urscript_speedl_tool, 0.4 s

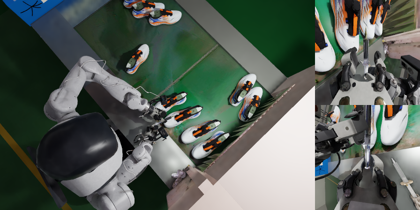R -20 1276 95, 29 58 76, 46 61 -64, 14. L 43 1250 137, 75 53 -39, 12 -70 -71, 46. Camera 1382, 0 98 18, 100 0 0

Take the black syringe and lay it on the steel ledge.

speedl(in_tool([0.000, 0.000, 0.000, 0.00, 0.00, 0.00]), a=5) # right
rq_move(255) # right
speedl(in_tool([-0.002, 0.000, 0.024, 0.00, -0.02, 0.00]), a=5) # left
rq_move(251) # left
